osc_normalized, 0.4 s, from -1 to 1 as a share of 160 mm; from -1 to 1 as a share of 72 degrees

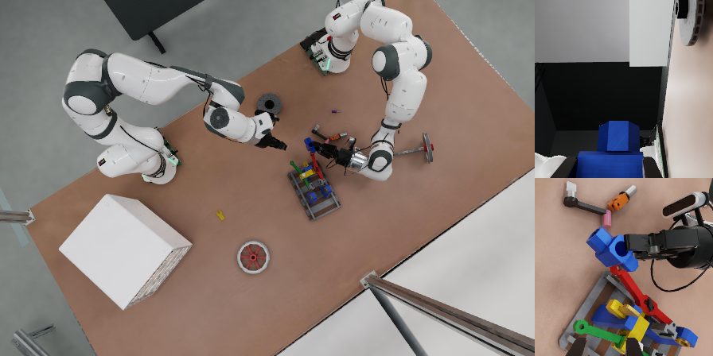R 284 -28 294, 32 48 -82, 76 38 53, 27. L 331 130 137, -83 -55 0, 0 -1 -100, 44. Camera 547 -258 1466, -16 9 -98, 56 83 -1

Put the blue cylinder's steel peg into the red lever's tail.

[0.000, 0.000, 0.000, 0.000, 0.000, 0.000, 0.41, 0.003, -0.001, -0.054, 0.000, 0.000, 0.000, 0.92]
